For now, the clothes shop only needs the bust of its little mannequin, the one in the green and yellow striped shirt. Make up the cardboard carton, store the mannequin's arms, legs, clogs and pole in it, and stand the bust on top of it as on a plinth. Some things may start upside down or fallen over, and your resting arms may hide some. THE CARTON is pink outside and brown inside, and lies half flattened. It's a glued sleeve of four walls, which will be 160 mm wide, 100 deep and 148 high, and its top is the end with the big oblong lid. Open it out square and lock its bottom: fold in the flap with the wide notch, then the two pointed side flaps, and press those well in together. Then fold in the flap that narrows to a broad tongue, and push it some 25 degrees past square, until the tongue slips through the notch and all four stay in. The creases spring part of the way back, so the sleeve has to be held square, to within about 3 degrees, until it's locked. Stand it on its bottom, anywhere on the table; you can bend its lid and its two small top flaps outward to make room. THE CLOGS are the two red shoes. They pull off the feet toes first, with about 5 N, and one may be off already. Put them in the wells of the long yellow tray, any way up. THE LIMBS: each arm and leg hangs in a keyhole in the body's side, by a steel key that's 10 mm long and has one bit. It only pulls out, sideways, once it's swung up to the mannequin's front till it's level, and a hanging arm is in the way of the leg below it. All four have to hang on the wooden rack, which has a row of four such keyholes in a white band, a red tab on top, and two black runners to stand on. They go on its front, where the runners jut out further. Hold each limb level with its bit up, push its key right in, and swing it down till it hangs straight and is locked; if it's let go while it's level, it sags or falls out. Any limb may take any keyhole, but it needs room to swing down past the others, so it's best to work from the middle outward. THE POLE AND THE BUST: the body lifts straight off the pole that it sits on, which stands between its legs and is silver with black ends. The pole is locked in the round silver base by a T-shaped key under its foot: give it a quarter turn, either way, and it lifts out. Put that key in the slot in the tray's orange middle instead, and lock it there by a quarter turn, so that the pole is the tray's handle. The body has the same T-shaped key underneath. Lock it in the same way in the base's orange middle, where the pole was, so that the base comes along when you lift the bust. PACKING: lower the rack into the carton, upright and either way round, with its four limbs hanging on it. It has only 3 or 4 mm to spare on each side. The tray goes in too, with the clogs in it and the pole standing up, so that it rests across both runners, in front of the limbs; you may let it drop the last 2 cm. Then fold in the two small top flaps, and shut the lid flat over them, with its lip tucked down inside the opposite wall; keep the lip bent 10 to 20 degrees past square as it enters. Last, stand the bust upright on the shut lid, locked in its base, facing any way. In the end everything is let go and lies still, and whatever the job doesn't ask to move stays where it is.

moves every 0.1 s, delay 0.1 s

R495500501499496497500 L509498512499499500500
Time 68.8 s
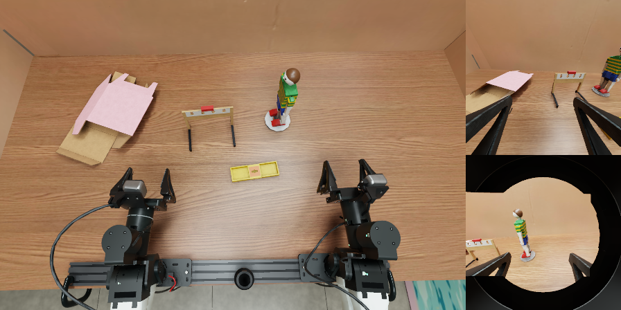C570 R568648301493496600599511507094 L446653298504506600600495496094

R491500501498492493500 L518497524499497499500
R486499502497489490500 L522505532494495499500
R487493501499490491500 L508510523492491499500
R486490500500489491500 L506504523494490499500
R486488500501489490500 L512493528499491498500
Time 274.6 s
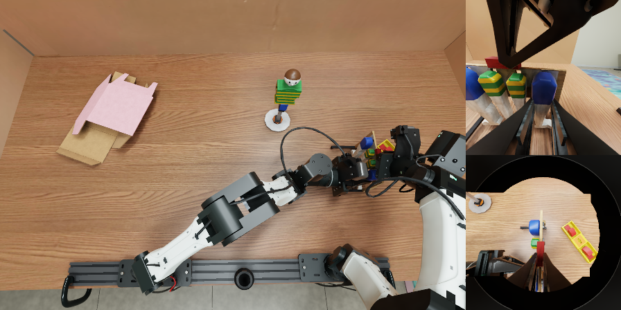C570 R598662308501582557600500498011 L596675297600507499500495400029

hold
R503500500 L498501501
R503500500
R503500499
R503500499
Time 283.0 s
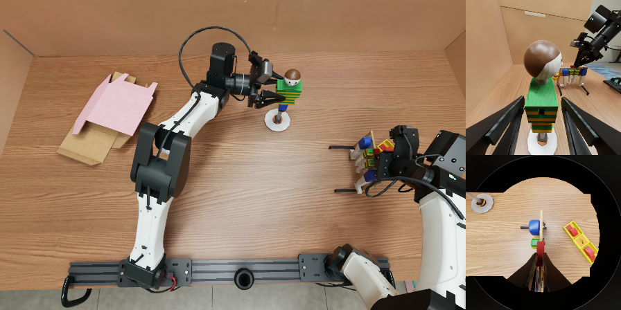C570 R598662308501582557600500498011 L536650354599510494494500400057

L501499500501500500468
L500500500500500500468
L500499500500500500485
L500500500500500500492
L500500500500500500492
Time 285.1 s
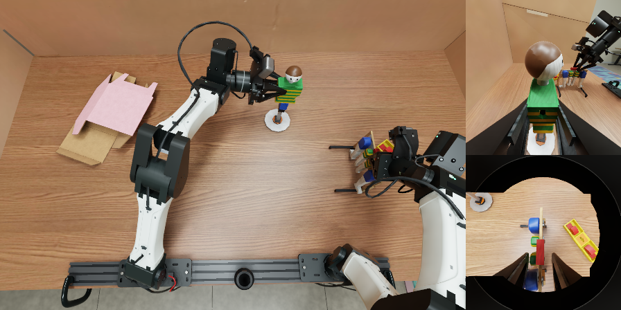C570 R598661307501582557600501498038 L536647354599512494495495400034

R501469497507498498500 L498442492509501497490
R501469494506498498500 L497440491509501497490
R500469495505499497500 L483453494508498497490
R499470498505499497500 L469466497508494497490
R498472498505499497500 L458479499505491498490
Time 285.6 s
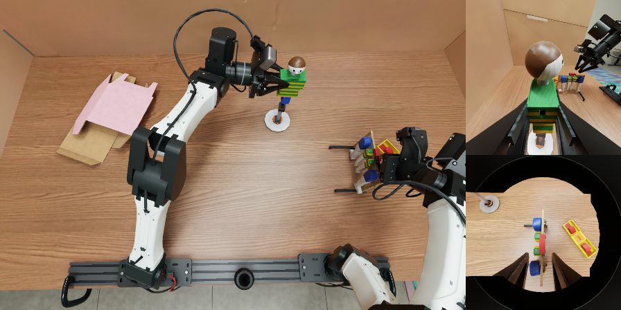C570 R597655304500582558600501499038 L535637353599511495495499400034

R499477499504499497500 L461486502502491499490
R490479510504500497505 L457488504501490499490
R480480520503500498505 L456487501502489499490
R475481525502502498500 L451484500502489499490
R476482528502505498500 L449482501503488499490
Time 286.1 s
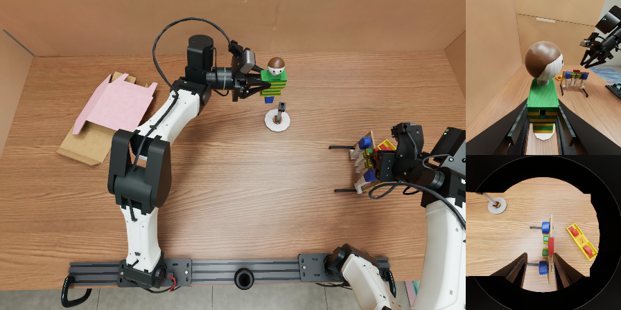C570 R590651307497581558600501504043 L520641355599512508508497400034

R476487529500507499500 L449482501503488499490
R475488529500508500500 L451485500503488499490
R485488522501508499500 L463484499503491500490
R485488523501508499500 L465487501502491500490
R481489527501507499500 L465490502503491500490
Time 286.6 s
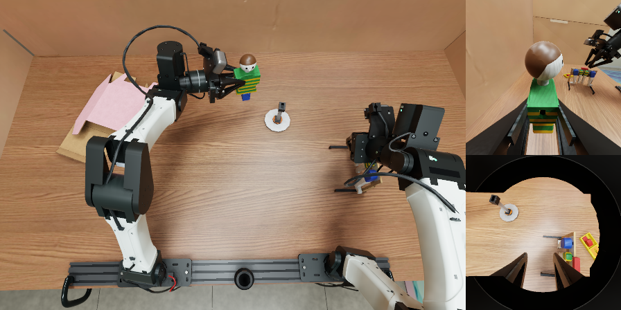C570 R578651316497583555600501502043 L505641358597512521522497402034

R474491532500505499500 L460493504503490500490
R483491524501506499500 L466490503503492499490
R483493524500506499500 L478486500503495499490
R479495526499506499500 L489483495503497499490
R472498530497505499500 L492484493
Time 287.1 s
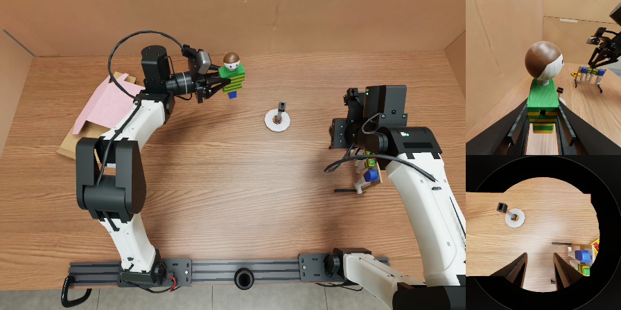C570 R567652326497586551600502502043 L497644361595512529530498405034

R471501529497505499500 L492484493
R473501530497505499500 L492482494
R473501531498505499500 L493483496503499500490
R482498523499505499500 L495489497
R481500522498504499500 L497498498
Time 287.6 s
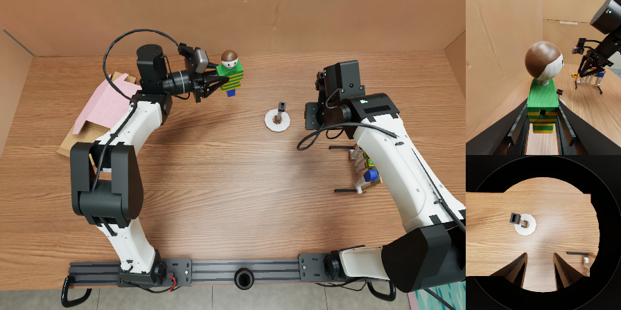C570 R554657337498590544600502501043 L495639360595510531531500405034

R479501525498504499500 L499503499
R474504530497503499500 L500504499
R480504522498503499500 L500502500
R484503519498503499500
R487502516498503498500
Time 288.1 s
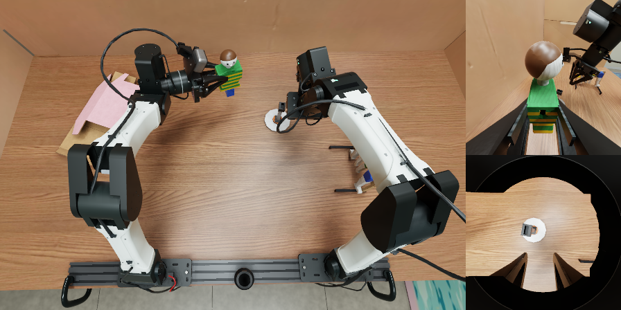C570 R545661344498593537600502499043 L495639359594511531531499405034

R486503517499503498500
R488505513499502498500
R491502511499502498500
R493500510
R493499511500502499500
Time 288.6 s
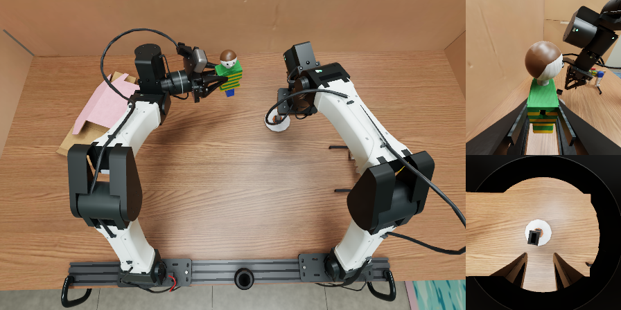C570 R541665348499595532600502499043 L495639359594511531531499405034

R493499510
R493499510500502499500
R492500508
R493499507
R495497505
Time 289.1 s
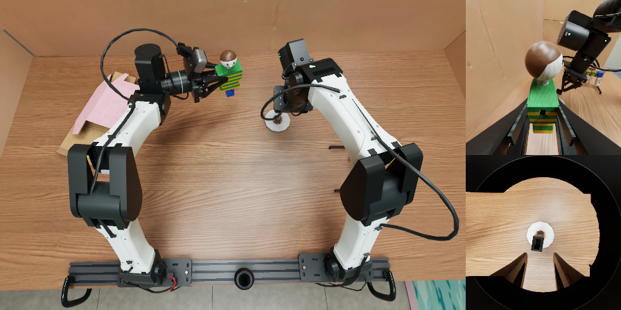C570 R539667350499595530600502498043 L495639359595511531531499405034

R497495505
R498494505
R498495505
R498495505
R499496504
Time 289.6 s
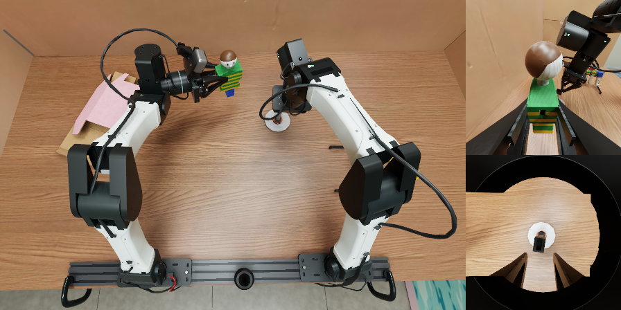C570 R538666351499595531600502497043 L495639359595511531531499405034

R500498502
hold
hold
hold
hold
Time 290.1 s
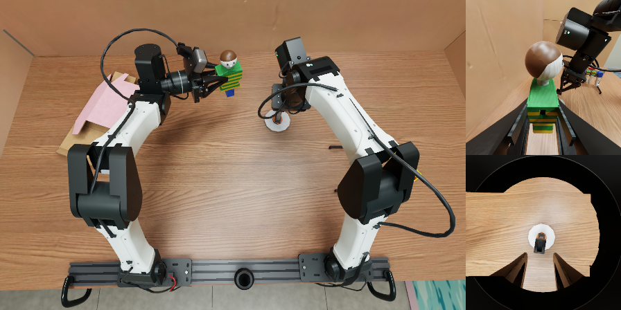C570 R538666351500595531600501496043 L495639359595511531531499405034

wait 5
R500505504500507499500
R501511508501514497500
R503517505500514497500
R505518501499510497500
R506514499499506498500
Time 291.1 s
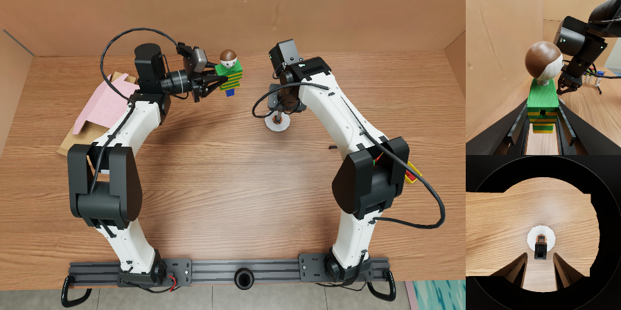C570 R538669353506595530599498486043 L495639359595511531531500405034

R506515498499504499500
R505517496498503499500
R505517494497502499500
R503513497
R500510500498500501500
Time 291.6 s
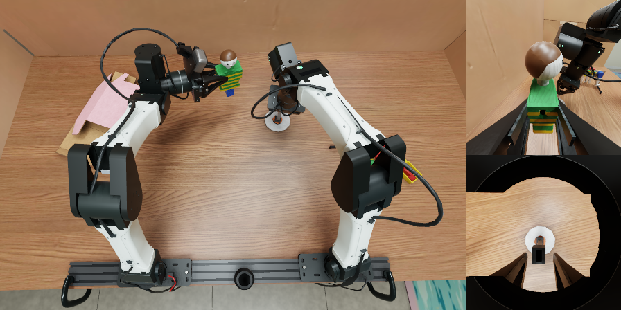C570 R538671353507595530599498483043 L495639359595511531531499405034

R498508502499500502500
R497505502
R497503502500500503500
R497502502501500503500
R497502502501500503500
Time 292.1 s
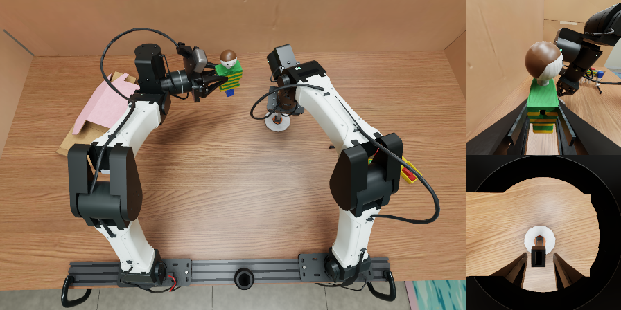C570 R538673353507595530599498483043 L495639359595511531531499405034

R498502501
R499502500
R500503499
R501503499
R502503498
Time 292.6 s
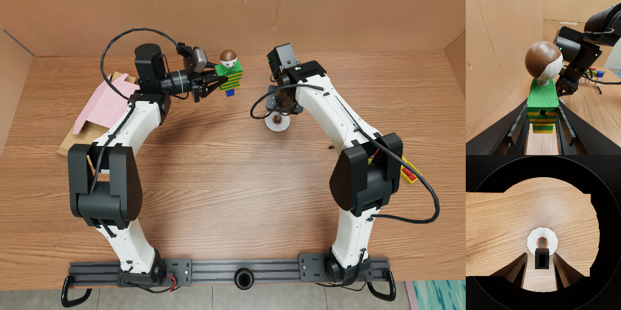C570 R537673354505595531599500484043 L495639359595511531531499405034

R502502498
R501501498
hold
R501500499500500500470
R501499500500500500470
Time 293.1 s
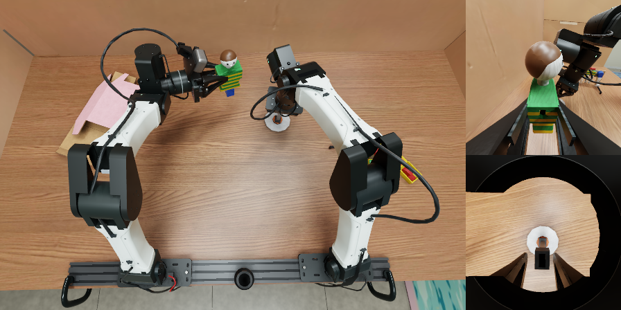C570 R537674353505595530599500484027 L495639359595511531531499405034

R500498500500500500486
R500498500500500500494
R500498501500500500494
R500498501500500500494
R500498501500500500504
R500498501
R499498501
R499498501
R499498502
R500498502
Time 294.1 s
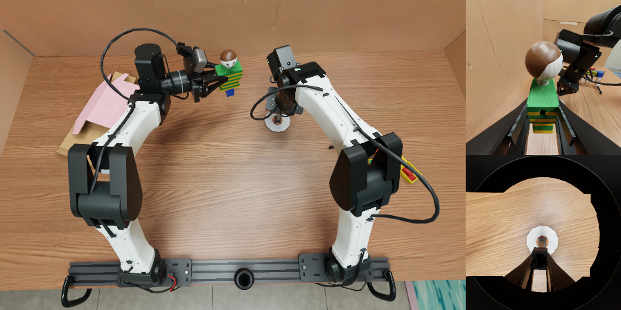C570 R537674353505596529599500484020 L495639359595511531531499405034

R500498502
R499498502
R499499502
hold
hold
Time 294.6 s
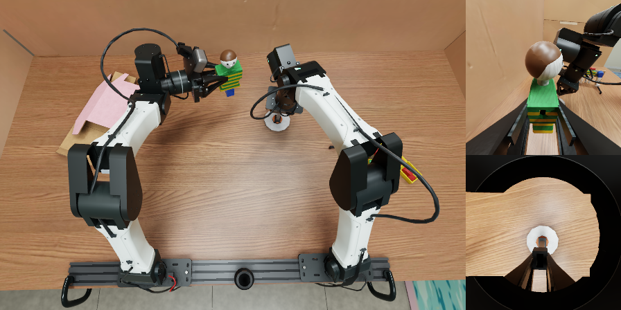C570 R537674353505595529599500484020 L495639359595511531531499405034

hold
R500500500501492500500
R501500500501485500500
R500500499500479499500
R503501495499476498500
R503500495500474499500
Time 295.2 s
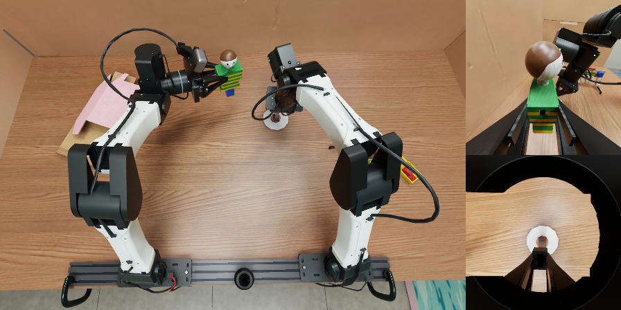C570 R536674355500595530600500498020 L495639359595511531531499405034

R503499495500473499500
R503499494500472499500
R503499494500472499500
R503499493500479499500
R502499493500486499500
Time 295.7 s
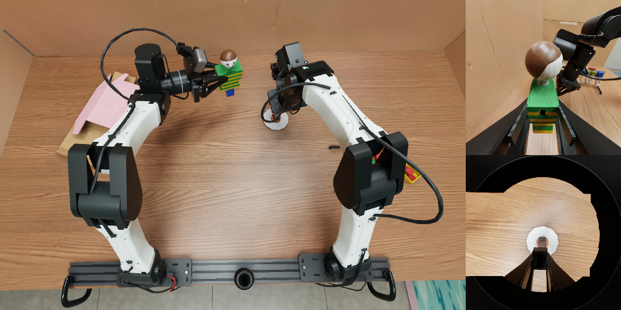C570 R536674355491595529596501527020 L495639359595511531531499405034

R502498493500492500500
R504498494500495500500
R504498494500497500500
R503499494
R503499494
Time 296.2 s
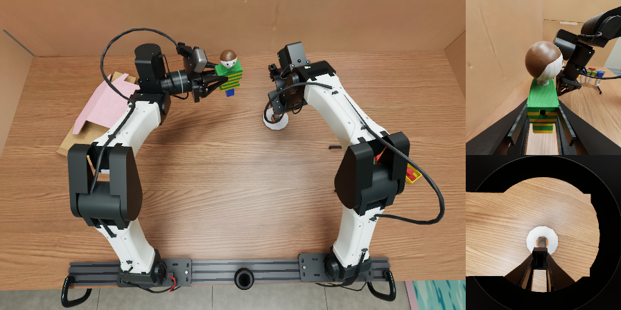C570 R536674354490595528595500533020 L495639359595511531531499405034

R502498496
R502498498
R501498499
hold
hold
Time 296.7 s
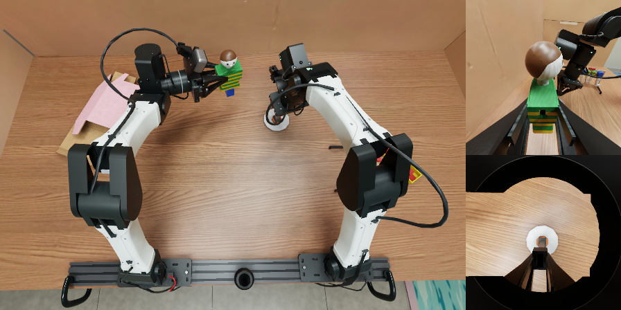C570 R537674353490595528594500534020 L495639359595511531531499405034

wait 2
R500494502501495500500
R499490504502490500500
R499482505503490501500
R497474507505493501500
R496470508506496502490
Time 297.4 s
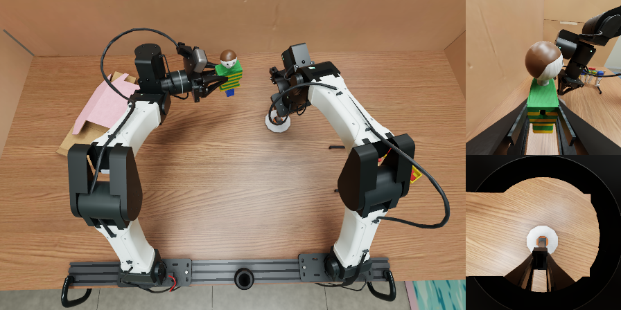C570 R538673352489596526592500540020 L495639359595511531531499405034

R495468508507498502490
R496471508506499502504
R496474507504499502500
R496476507503499501500
R496476507503499501500
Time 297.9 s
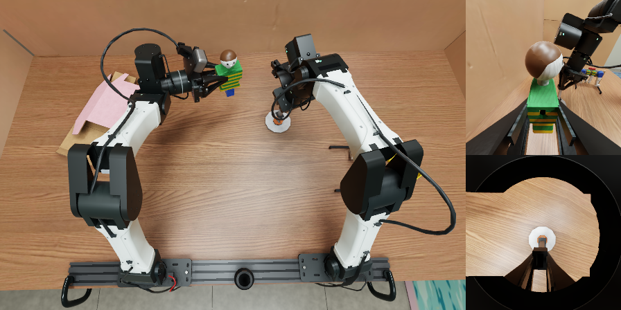C570 R538665352488595528591499541020 L495639359595511531531499405034

R509479501502499501490
R522483494501499501504
R520487495
R525490495502498501500
R528497496502497500490
